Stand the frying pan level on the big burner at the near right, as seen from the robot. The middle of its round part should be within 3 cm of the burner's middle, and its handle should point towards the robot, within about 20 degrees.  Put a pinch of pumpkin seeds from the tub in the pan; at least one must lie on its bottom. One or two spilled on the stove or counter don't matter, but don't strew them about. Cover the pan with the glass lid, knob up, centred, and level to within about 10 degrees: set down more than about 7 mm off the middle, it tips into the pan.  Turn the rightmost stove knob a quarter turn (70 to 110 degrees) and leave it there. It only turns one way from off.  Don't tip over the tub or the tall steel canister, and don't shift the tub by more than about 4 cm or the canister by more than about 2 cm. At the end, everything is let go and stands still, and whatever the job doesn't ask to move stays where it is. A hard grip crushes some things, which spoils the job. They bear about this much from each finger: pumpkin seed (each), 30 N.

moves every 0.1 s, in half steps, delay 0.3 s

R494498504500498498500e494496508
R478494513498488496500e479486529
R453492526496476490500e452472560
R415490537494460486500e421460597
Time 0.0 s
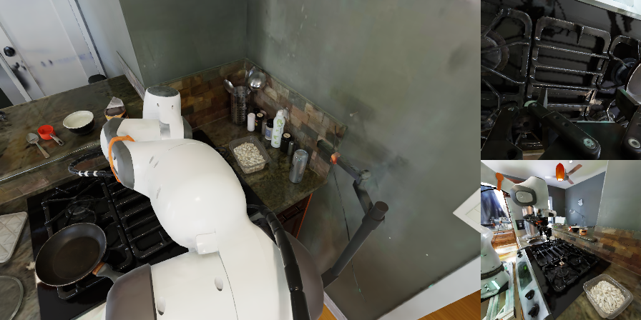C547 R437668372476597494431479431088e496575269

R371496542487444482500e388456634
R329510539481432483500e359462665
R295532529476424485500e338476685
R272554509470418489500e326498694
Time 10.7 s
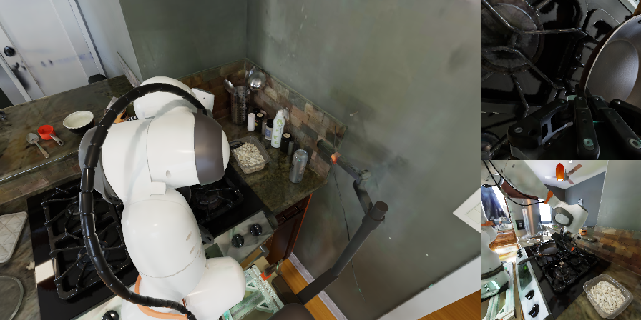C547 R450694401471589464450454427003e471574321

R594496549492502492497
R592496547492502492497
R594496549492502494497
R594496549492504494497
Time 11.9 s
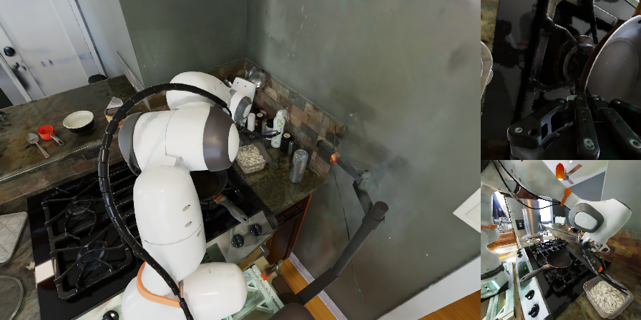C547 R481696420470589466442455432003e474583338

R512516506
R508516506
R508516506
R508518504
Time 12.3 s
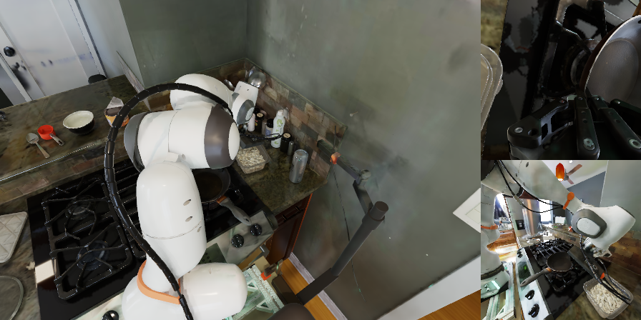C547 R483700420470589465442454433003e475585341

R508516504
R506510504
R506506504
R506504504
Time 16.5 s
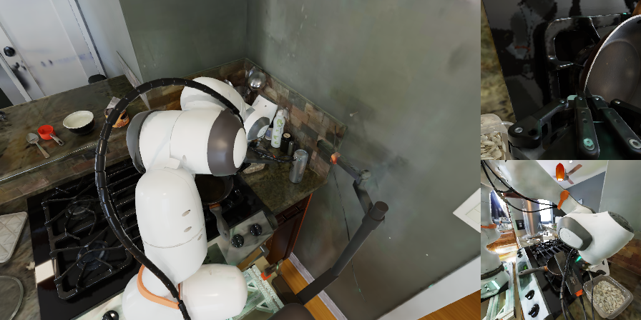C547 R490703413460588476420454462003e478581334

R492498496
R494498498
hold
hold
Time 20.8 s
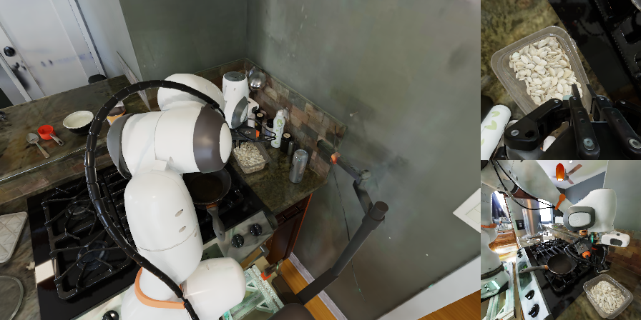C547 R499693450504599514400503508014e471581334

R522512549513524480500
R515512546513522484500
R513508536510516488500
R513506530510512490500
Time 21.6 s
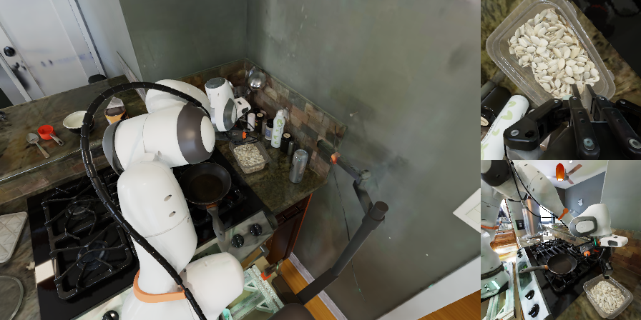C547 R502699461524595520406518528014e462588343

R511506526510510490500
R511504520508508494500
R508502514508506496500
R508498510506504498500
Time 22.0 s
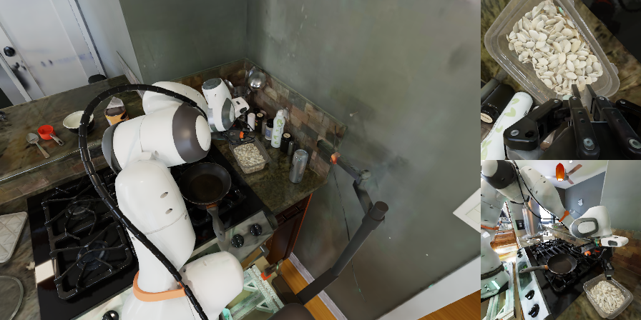C547 R502700463528594520408521533014e460590345

R508496508506502498500
R506496508506502498500
R506498506506502498500
R504498504
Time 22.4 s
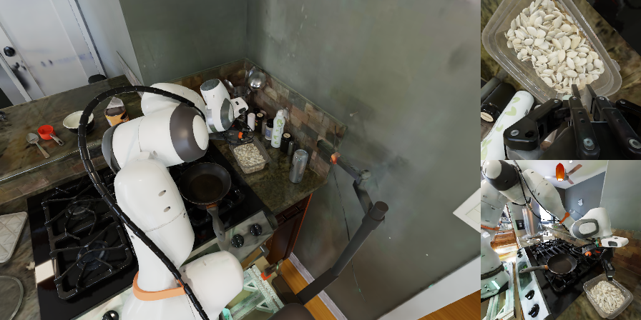C547 R503700464530593521409522534014e459591346

hold
hold
R500502496
R500502496
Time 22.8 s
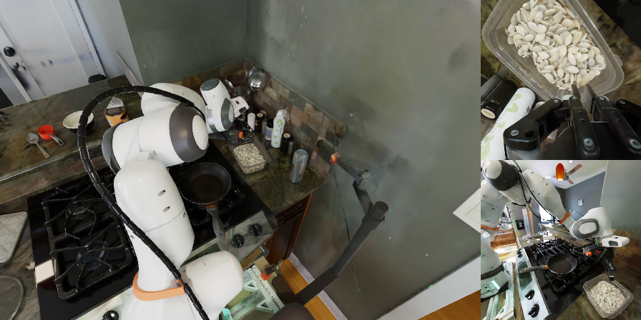C547 R503700466531592522409522535014e459592346

R500502494
R500500496
hold
hold
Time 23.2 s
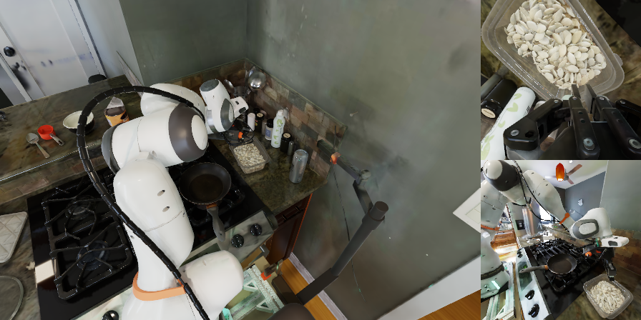C547 R504700466531592523409522536014e459592346

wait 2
R504510504
R508520508
R512528512
R512528514
R512530514
R509528516
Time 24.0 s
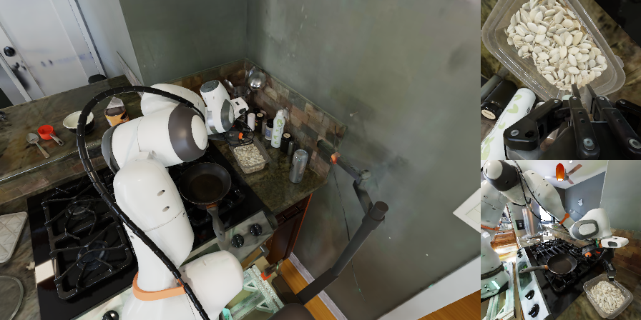C547 R504701465531592523409522536014e459592346

R507528518
R505528520
R505528520
R505526522
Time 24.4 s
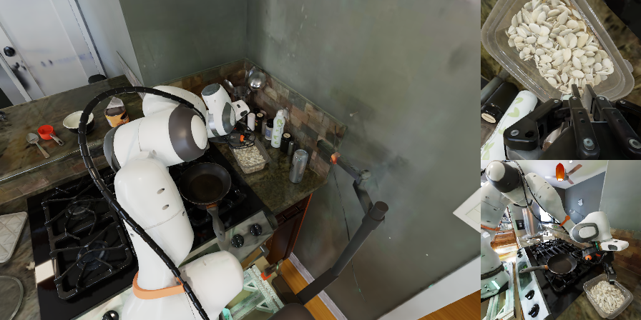C547 R506704465533592522410524536014e459593348

R503522522
R501516522
R499512520
R497510520
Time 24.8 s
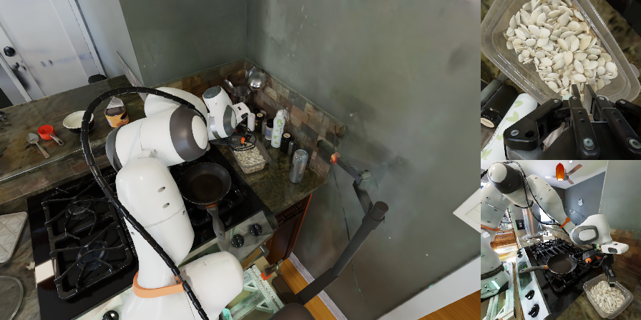C547 R507707465533592522410524536014e459595349

R497508520
R499508516
R500506510
R500504504
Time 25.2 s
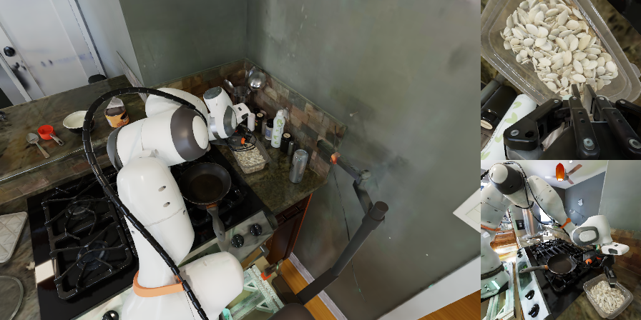C547 R507707467532592523410522536014e459596350

hold
hold
R498498496
R500498496
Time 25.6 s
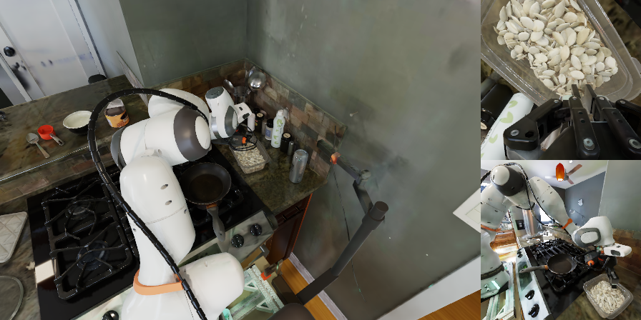C547 R507708468531592523409522536014e460597351

R500498496
R500498496
R500498496
R500498496
R500498496
hold
R500500498
hold
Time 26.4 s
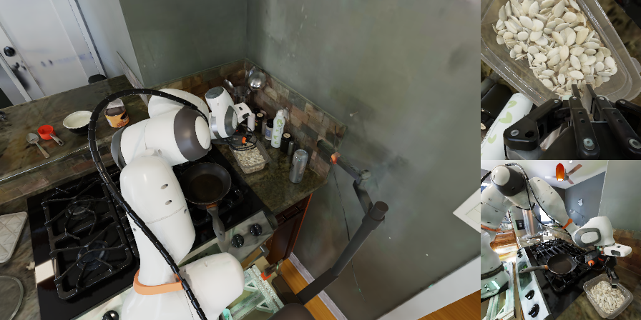C547 R507708468531592523409522535014e460597351

R502504500
R502506500
R502508502
R504510502
R502510502
R502510502
R502510502
R502510502
R502510502500500500489
R500508502500502500489
R500506504500500500491
R500502504
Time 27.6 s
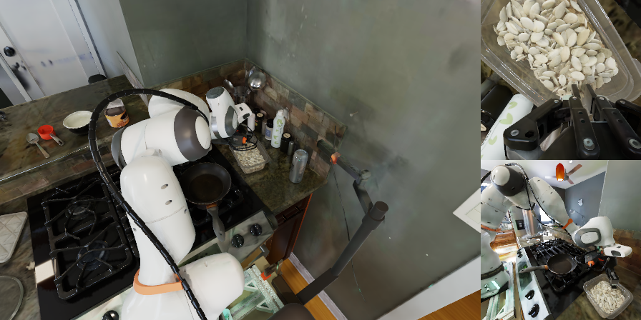C547 R507709468531593522409522536012e460597351

R500502504
R500500504
R500500504
hold
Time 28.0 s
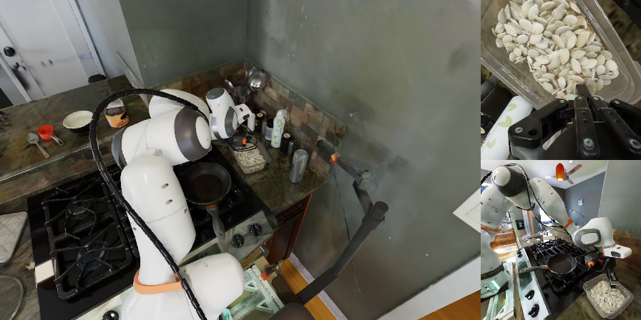C547 R507710468531593522409522536003e460598352

hold
hold
hold
hold
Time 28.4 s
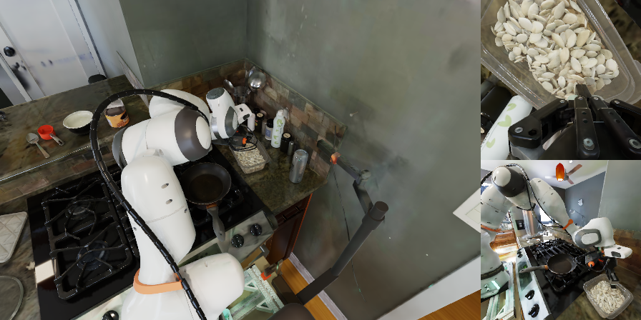C547 R507710468531593522409522536003e460598352

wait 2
R498490498
R494480496
R488462490
R481446483
R471414471
R465388457
R471406455
R483436455
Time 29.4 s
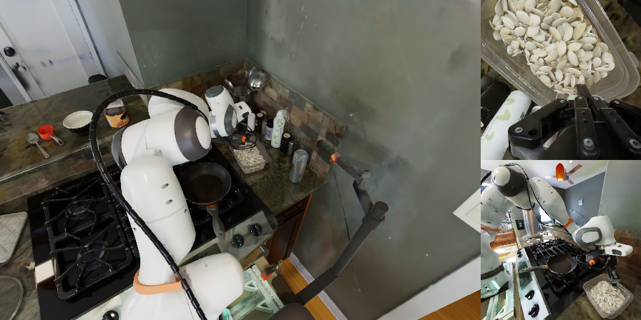C547 R506706470530592524409521535003e460597351

R495472456
R505494460496506498498
R507500466496506496498
R503498470498504496498
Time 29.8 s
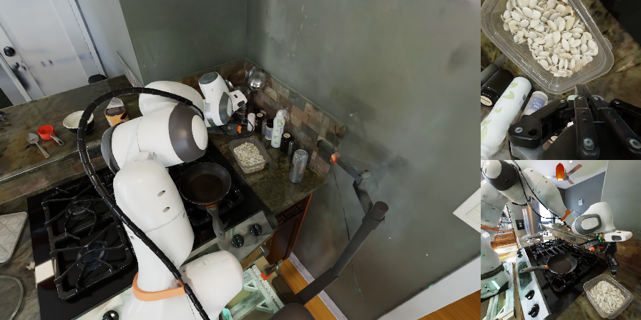C547 R501693469529593525408520534003e459591345

R499494476
R497492482
R498492490
R500494496
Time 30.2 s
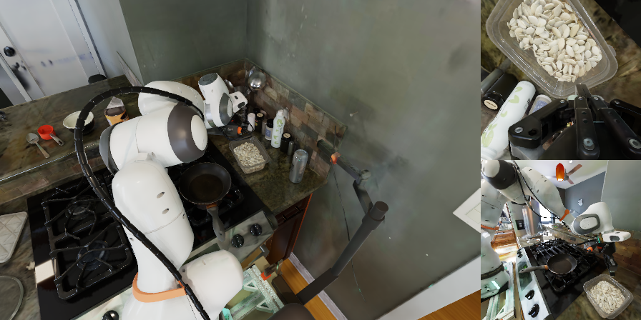C547 R502695466531592523409522535003e459590344

hold
hold
R500502504
R500502506
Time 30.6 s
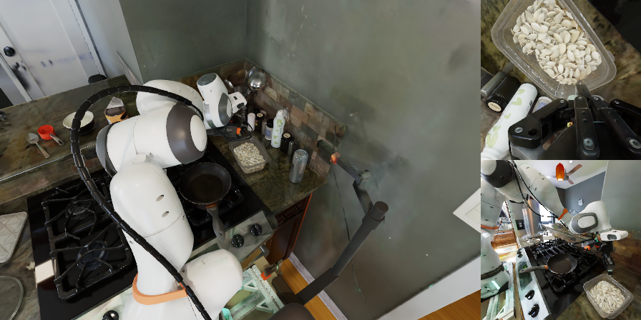C547 R502693464531592523409521536003e459588342

R500502506
R500502506
R500502506
R502502506
R502502506
R487494480492496500498
R472486453486492500498
R464480437482490501498
R455474419478488505498
R453470405474486507498
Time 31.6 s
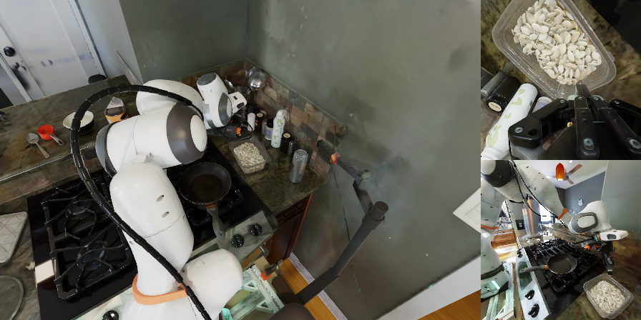C547 R501693463531593521409523534003e459587341

R453470397472486507498
R451476394472484507498
R449482394472482507498
R449488394472482507498
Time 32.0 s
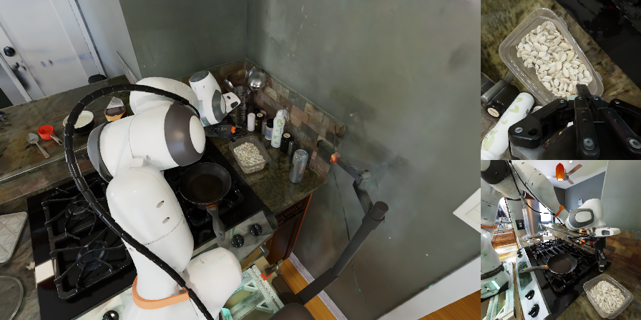C547 R494691453530594512407526527003e459584336

R449494396472482507498
R449496396472482507498
R449498398472482509498
R447496398472480509498
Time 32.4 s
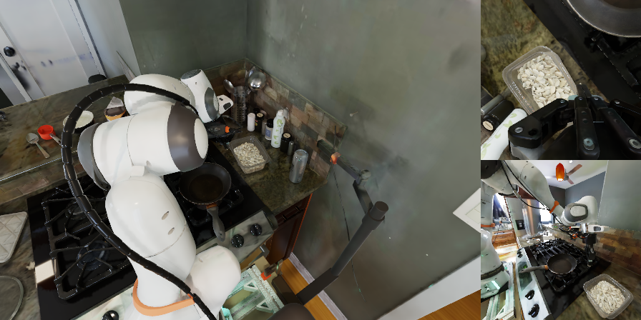C547 R487689440529596502406528517003e461579329

R445496400472480509498
R445494402472480507498
R445500402474482507498
R447506404474482507498
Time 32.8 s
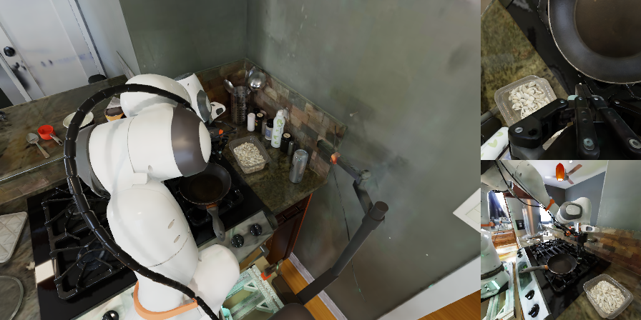C547 R480690427527596491404528506003e463576324

R451508406474482507498
R466504431482486507498
R476516449486490506498
R483524463490492506498
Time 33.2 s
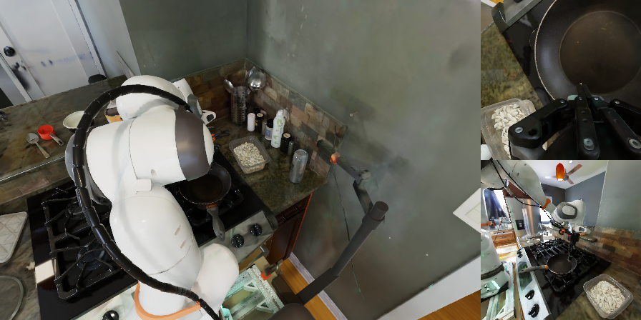C547 R473692416527595482404527496003e464575321

R485530466490494506498
R483532473492496506498
R483530483494496506498
R484528493498498506498
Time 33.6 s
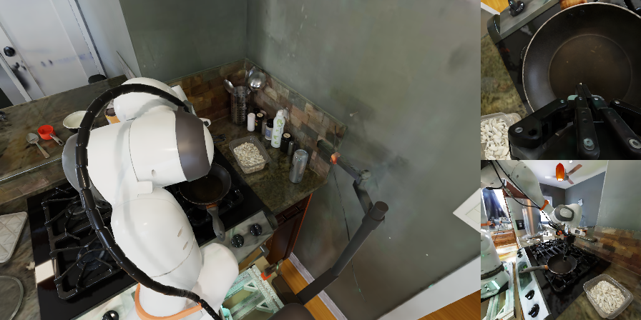C547 R469695408528593476404526490003e464574319

R486528498498498506498
R486528500500498506498
R486528502500498506498
R486528502500500508498
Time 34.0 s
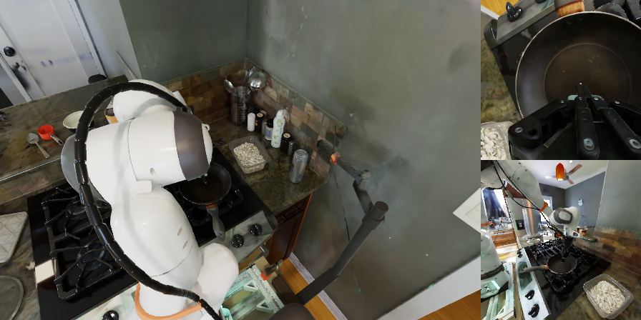C547 R469699405528592475404526488003e463575320

R486526502500500508498
R488520502500500508498
R488514502500500506498
R488510504500500506498
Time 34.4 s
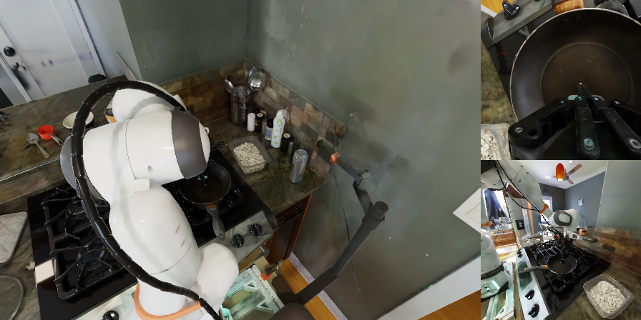C547 R469702405528592475404526488003e462575321

R488508504500500508498
R488508504500500508498
R488508504500500508498
R492506502
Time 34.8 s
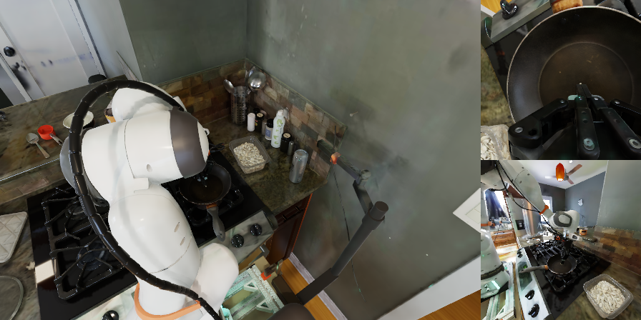C547 R469702405529592475404526488003e462575321

R496506502
hold
hold
hold
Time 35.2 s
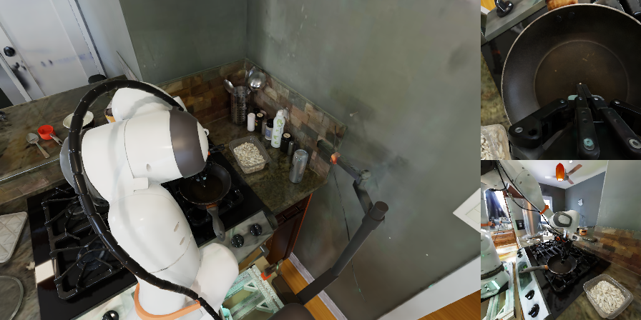C547 R467703405526593475404524488003e462575321

hold
hold
hold
R500498500500500500518
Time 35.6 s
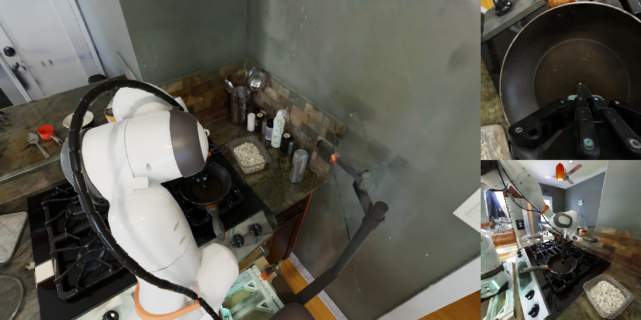C547 R467704405525593475403523488003e462576322

R500498500500500500518
R500498500500500500515
R500498500500500500506
hold
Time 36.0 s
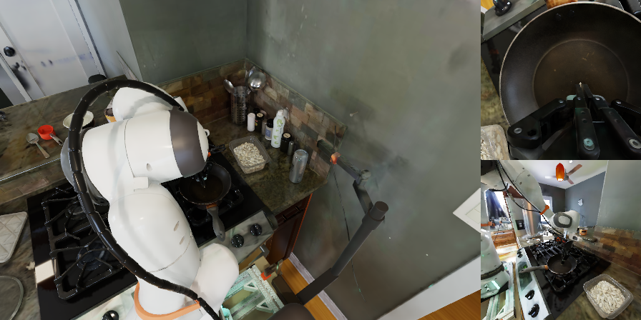C547 R467704405525593475403523488010e462576322

hold
hold
hold
hold
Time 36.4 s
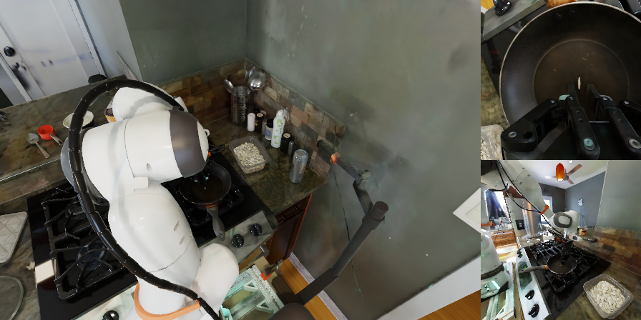C547 R467704405525593475403523488021e462576322

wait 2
R500470496492500502540
R500442492486500506540
R497398484476500513540
R495364478471500517535
R497390482476500515526
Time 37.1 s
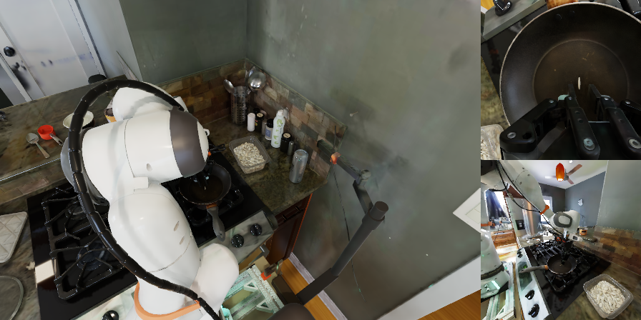C547 R467702405525593473403522487032e462575321

R498428488486500508518
R500468490492500504509
R498492490494500500500
R498498490494502498500
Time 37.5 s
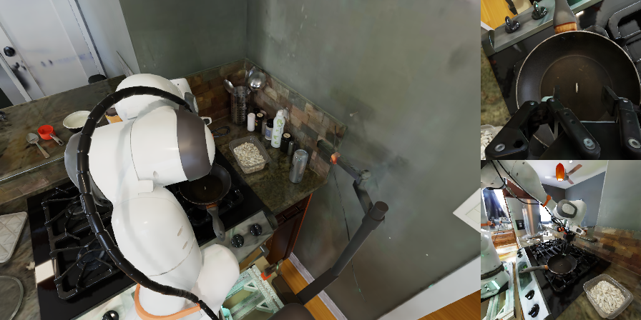C547 R467686404518591464402513485066e465574320

R500498490
R500498494
hold
hold
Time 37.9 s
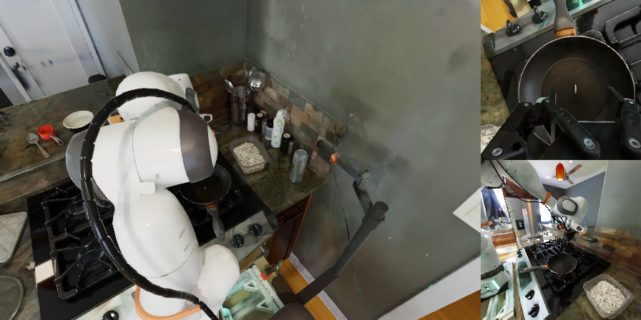C547 R467685402517591462402512485067e466574319

R498500504
R498500504
hold
hold
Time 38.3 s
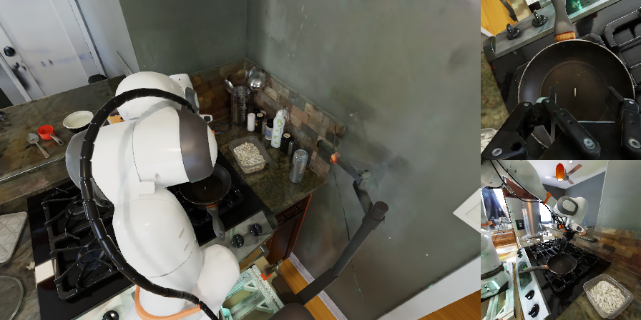C547 R467685402517590461402512485067e465574319

hold
hold
hold
R482500503e496500500
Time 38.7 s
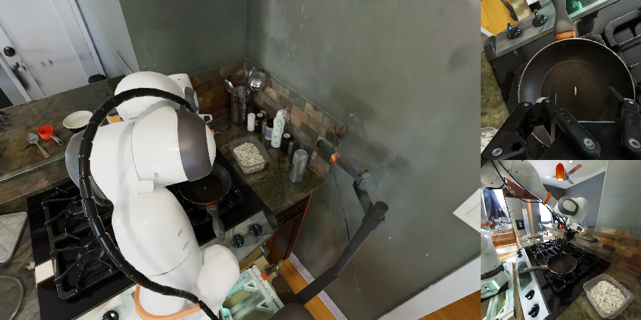C547 R467685403518590461402513485067e465574320

R432502510502500500500e480506507
R357506519504500500500e455514517
R270514517506500500500e425526528
R188524498504498500500e395540535
R262524494e413536531
R225534461498498500500e399548531
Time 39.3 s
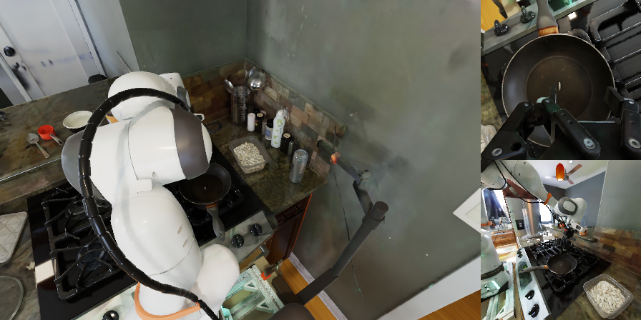C547 R454685404515591462402511487067e462575321

R183542412492502504500e385558526
R258530428492502504500e413548519
R216534369488500504500e396560511
R315524410492502502500e428544508
